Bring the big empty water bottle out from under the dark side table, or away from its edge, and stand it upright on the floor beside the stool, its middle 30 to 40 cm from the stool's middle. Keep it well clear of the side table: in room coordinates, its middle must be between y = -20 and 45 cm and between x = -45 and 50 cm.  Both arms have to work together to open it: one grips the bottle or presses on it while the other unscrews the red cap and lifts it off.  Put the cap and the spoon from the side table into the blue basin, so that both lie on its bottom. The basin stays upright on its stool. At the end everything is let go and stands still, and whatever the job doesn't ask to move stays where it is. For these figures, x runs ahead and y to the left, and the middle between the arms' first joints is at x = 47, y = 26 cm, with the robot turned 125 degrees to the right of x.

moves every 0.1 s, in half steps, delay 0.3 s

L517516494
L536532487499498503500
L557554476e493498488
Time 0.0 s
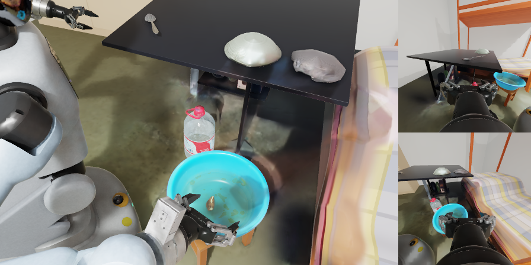C547 R515654335552556564579496439104e388629270 L395657557596528499498502400104e300648471

L570562471499498503500e494500489
L582584463496496506500
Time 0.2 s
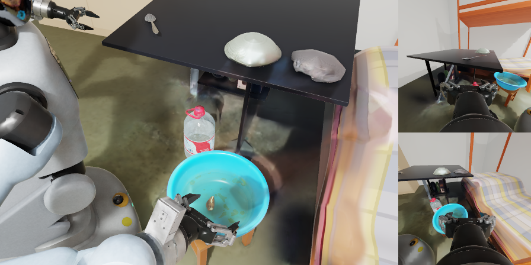C547 R515654335552556564579496439104e388629270 L397659557596528499499502400104e300648471

L592588459498494505500
L596588455497494503500
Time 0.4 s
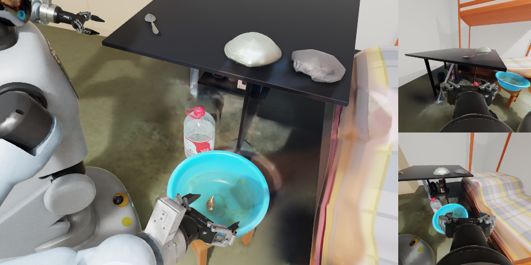C547 R515654335552556564579496439104e388629270 L403664555596529501500502400104e300649470

L598584455496494501500
L598584455496492501500
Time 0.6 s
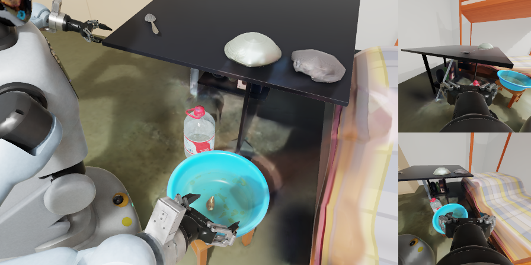C547 R515654335552556564579496439104e388629270 L411673552595531503503501400104e301650468

L598584453496490501500
L597584451499490503464
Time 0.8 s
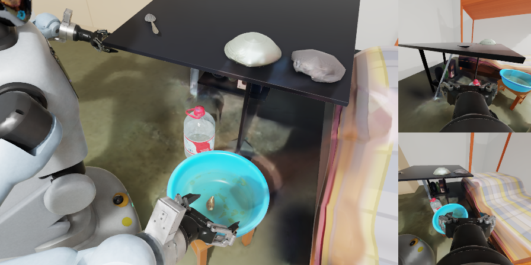C547 R515654335552556564579496439104e388629270 L418680550594532505506501400104e302653467

L596582449499490503464
L597578446498488501473
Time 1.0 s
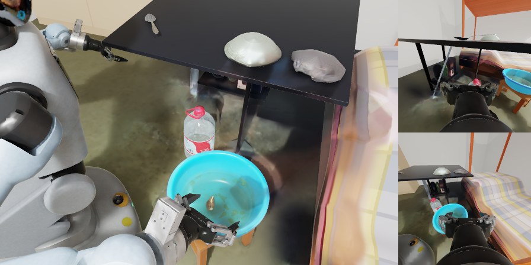C547 R515654335552556564579496439104e388629270 L430691545594534510511500401104e305659465

L599578444496488501491
L600576441496488501500
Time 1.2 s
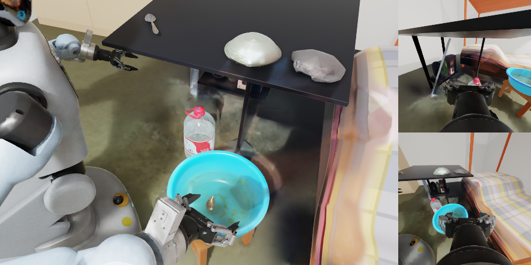C547 R515654335552556564579496439104e388629270 L439700541593535514515500401087e309663463

L600574443498486501500
L598576442499486503500
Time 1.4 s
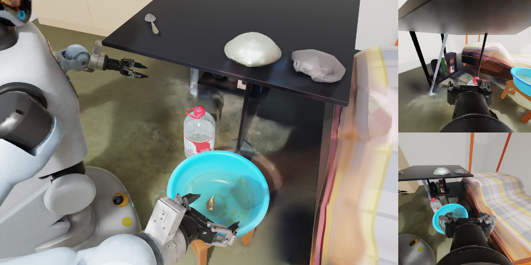C547 R515654335552556564579496439104e388629270 L445707538592536518519500402070e312667461

L600578441497486503500
L601572445499488503500
